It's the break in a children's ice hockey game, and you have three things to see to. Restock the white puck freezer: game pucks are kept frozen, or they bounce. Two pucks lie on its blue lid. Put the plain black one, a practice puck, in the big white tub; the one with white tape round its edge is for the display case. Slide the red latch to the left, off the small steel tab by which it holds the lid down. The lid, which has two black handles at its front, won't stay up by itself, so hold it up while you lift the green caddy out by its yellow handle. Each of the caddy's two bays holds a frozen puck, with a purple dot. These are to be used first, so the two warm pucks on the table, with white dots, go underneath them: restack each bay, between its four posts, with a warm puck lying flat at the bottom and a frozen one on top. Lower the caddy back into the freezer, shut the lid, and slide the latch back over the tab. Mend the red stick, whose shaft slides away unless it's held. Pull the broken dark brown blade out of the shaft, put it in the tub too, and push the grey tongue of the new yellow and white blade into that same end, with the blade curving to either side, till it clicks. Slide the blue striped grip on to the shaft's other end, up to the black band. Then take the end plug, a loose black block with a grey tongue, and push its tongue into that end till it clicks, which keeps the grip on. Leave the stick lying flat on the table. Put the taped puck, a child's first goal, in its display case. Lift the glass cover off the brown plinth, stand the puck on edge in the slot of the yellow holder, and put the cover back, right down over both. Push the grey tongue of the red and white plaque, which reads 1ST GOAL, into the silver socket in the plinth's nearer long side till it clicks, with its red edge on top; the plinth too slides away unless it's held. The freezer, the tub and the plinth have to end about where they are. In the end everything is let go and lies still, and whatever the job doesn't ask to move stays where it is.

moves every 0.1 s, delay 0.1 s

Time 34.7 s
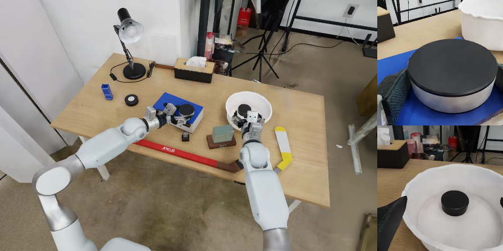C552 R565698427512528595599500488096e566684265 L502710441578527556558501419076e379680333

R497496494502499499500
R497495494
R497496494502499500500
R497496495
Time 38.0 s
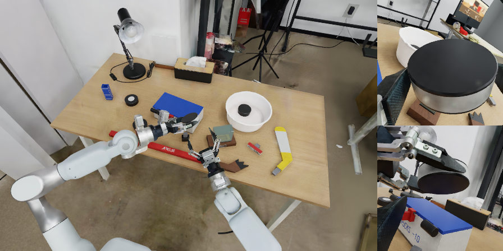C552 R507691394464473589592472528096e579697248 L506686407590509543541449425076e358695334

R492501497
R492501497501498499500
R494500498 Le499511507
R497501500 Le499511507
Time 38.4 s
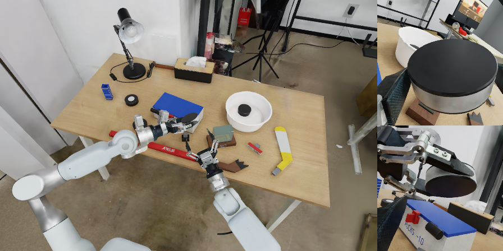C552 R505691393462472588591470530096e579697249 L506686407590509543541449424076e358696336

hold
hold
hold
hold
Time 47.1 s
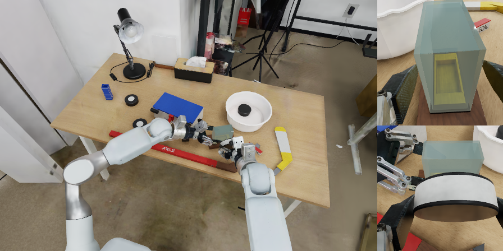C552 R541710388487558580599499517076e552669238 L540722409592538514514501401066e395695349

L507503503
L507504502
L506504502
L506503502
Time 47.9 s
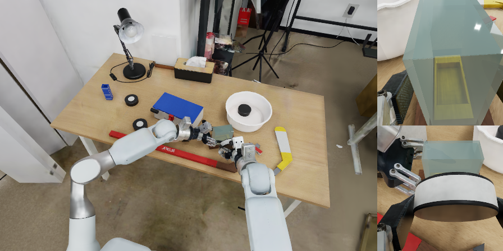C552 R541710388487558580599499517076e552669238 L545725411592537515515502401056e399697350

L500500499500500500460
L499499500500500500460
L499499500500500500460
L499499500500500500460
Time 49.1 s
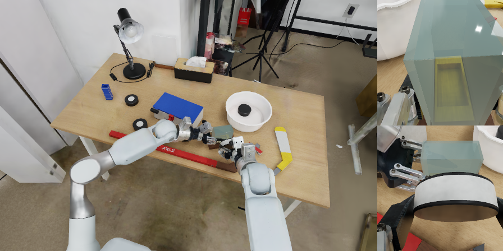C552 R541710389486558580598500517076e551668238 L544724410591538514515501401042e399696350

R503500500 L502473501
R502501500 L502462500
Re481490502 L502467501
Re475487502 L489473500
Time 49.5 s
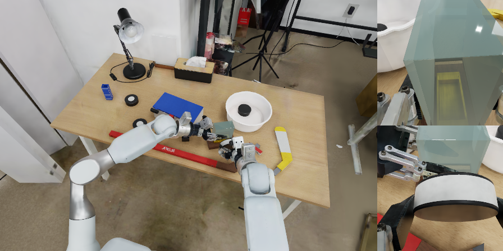C552 R541710389486558580599500517076e547665238 L545713410592537514515502401042e398693348

R502499500 L477479497
L470474497
L482483497
Re479490503 L480493495
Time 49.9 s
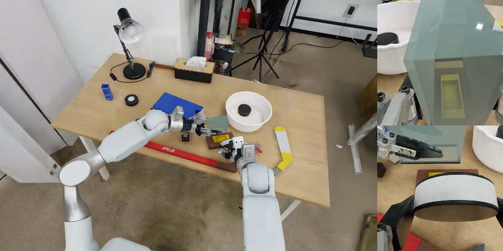C552 R541710388487559580599499517076e542663239 L535705409592537515516501401042e391690345

Re477489503 L472498493
R502499499 L463494495e468490486
L475496494e480489487
R498503511 L476497493
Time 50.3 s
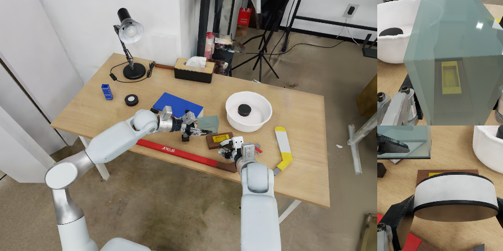C552 R541710389487558580599499517076e538661241 L524704407592537515516501401042e381688341

R496506522e488494524 L470497493
R494510528e489496530 L463494495
R495506520 L476496495
R496506522 L492498495
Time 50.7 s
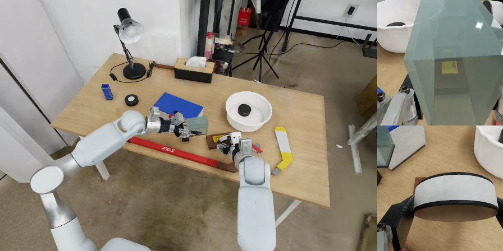C552 R540713398487558580599500516076e536660250 L512703405592537515515501401042e373687337

R494505525 L500500497e503491494
R493508525 Le504490493
R494506520e503504519
R496502512e505504510 L502498500
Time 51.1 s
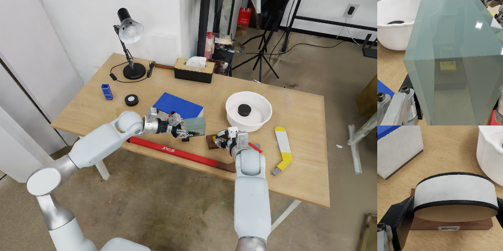C552 R539715406488558580599499516076e537661256 L511704405592537515515501401042e372685335

R496504508 L502498500
R497506508
R497508508
R496506507 Le504493495
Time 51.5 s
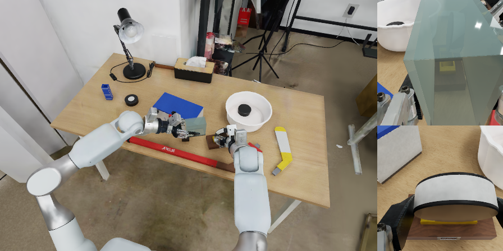C552 R539717408487559580599500516076e538662259 L512703405592537515515502401042e373685335

R495505507 Le504492495
R496505507e503503506
R496505507e505503506 L499498500
R496504505
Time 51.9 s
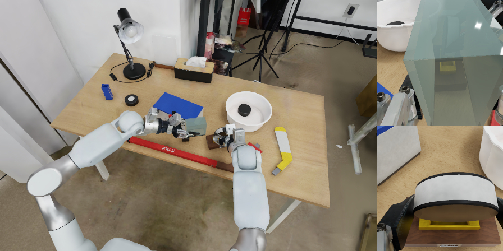C552 R538719411487558580599499516076e539663261 L512703405592537514515502401042e374683334

R496503502
R498501501
R498501501
R498501501
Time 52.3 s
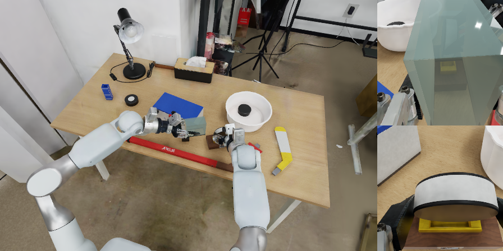C552 R538719411487558580599499516076e540664262 L511703405592537515515502401042e374683334

R497501501
R498501501
hold
hold
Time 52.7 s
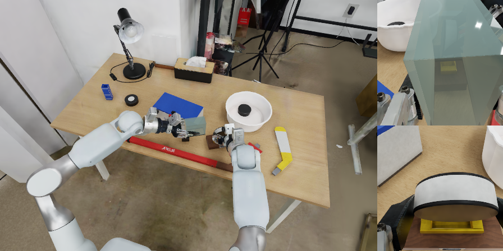C552 R538719412487558580599499517076e540664262 L511703405592537515515502401042e374683334

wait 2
R500503499501499500490
R500506498
R501509497
R501506498
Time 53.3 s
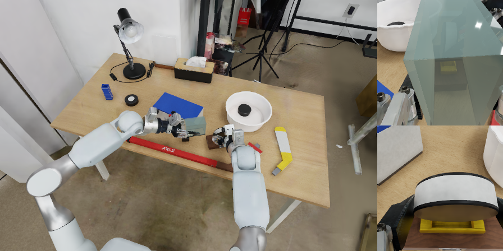C552 R537721411486558581598499518076e540664262 L511703405592537515515502401042e374683334

R501505499
R501505499
R501504498
R502503497498500500490
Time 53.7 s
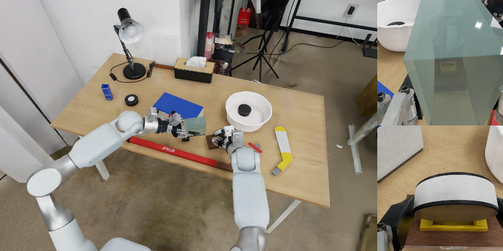C552 R537722411486558581598499518076e540664263 L511703405592537515515502401042e374683334

R502503499494500499490
R501502501492500499490
R501503504492500498490
R501503504493500498490
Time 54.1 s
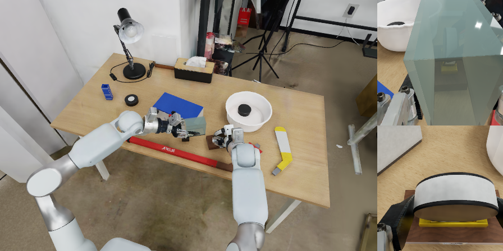C552 R538724411487566574598500518076e538664266 L511703405592537515515502401042e374683334

R500503503495500499490
R499502502
R499502501
hold
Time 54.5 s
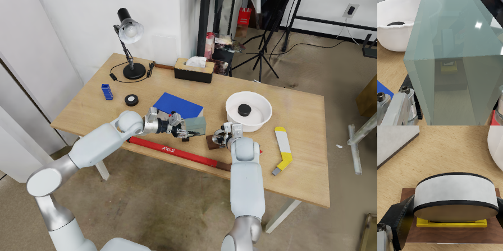C552 R538725411487569572598500518076e537664269 L511703405592537515515502401042e374683334

hold
hold
R499501500499500500518
R499501500499500500518
R500501500499500500515
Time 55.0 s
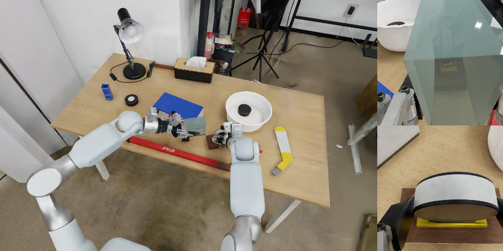C552 R537725412487569571598500518087e537664269 L511703405592537515515502401042e374683334

R501499500500500500505
hold
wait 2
R502489489
R504479478
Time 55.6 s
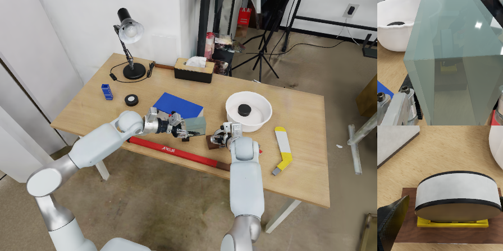C552 R537724410487570571598500518092e537664267 L511703405592537515515502401042e374683334

R506472473
R505482481
R509489485500504500500e486491485 L515499502
R514493483500509500500e482490483 L530499504
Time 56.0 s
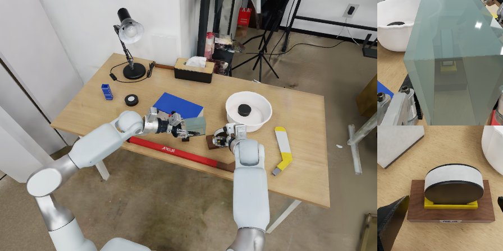C552 R540716402488569571599500516092e535661259 L513703405592537515515502401042e377683335

R517491481501511499500 L537499506
R516498486501512499500 L534498510e534496507
R516506492501513499500 L533497511e535497506
R515509495501513499500 L533498511
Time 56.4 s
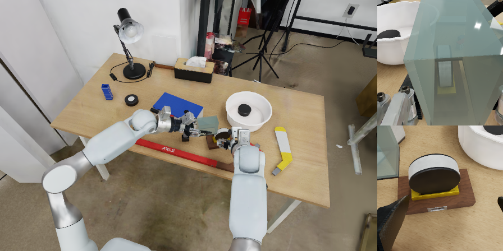C552 R547715398503567574600499496092e530658253 L530703406592537514514502401042e391682338

R516509495501513499500e503500494 L533499511
R517508495501513499500e510502494 L534498511
R512508496501512500500 L533497510
R515509496501515499500 L520509508
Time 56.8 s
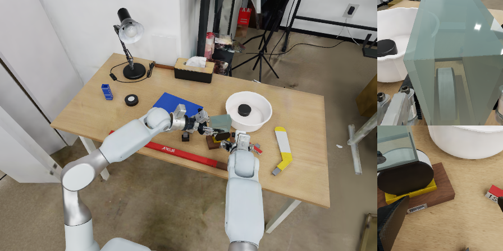C552 R554717396518566573598497479092e536661252 L543703408592538514514502401042e401683340

R517511496502517500500e593548504 L508521507
R516512495503518502500e589558516 L501532505
R514510495503518502500e561550522 L499536503
R505507498502510502500 L498524502e491513510
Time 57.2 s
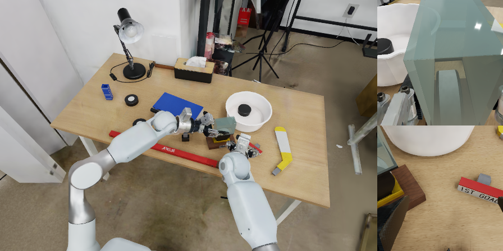C552 R564721394538564567588497453092e558674255 L545712409592537514515502401042e404686343

R503506499502508501500 L498520502e491513510
R511505497502511500500 L499517501
R510509497500510500500e509513515 L499520501
R507507498500507500500 L499517501
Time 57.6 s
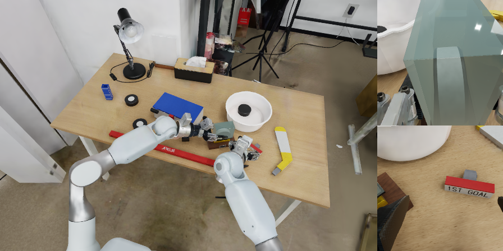C552 R566724393546563563581498442092e565681260 L545719409592537514514502401042e402690345

R507504499501507500500 L498509503
R509503498501507500500e506509510 L497504503e494507505
R507504499501506500500e507512511 L498501503e494507505
R506505499501506501500 L498500502
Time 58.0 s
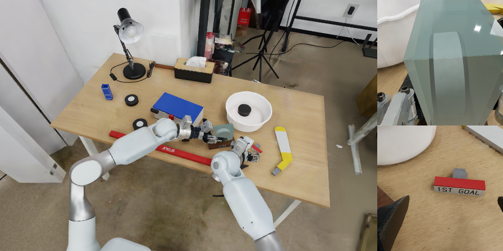C552 R570725393552561559576499435092e566683264 L545721410592537514515502401042e401691347

R506503498501506500500 L499501502
R507503498500506500500 L498501503
R506504499500504500500e503507508 L499501502
R503503500e505508506 L499500502
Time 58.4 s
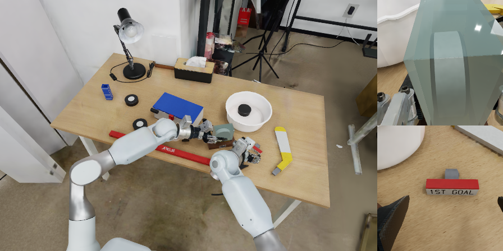C552 R572726393557561556571499429092e567685266 L545721410592537514515502401042e401692347

hold
hold
hold
hold
